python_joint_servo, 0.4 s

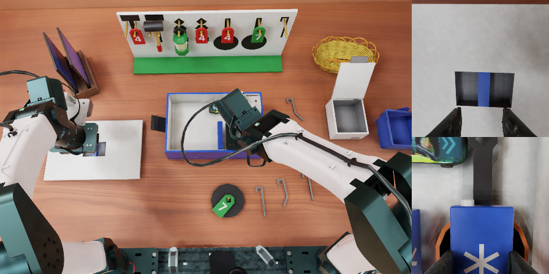R joints 37 101 58 -31 12 35, 307 -63 53, 34 0 -94, 0 -100 -1, 41. L joints 15 92 55 -45 0 15, 286 332 69, 14 4 -99, 2 -100 -4, 34. Camera 56 26 795, 32 1 -95, -1 -100 -1
right.servo_j([0.644, 1.757, 1.016, -0.547, 0.207, 0.614])
right.gripper.move(0.041)
left.servo_j([0.266, 1.612, 0.964, -0.778, -0.006, 0.270])
left.gripper.move(0.034)

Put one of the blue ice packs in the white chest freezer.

right.servo_j([0.646, 1.615, 0.976, -0.546, 0.203, 0.617])
right.gripper.move(0.000)
left.gripper.move(0.032)
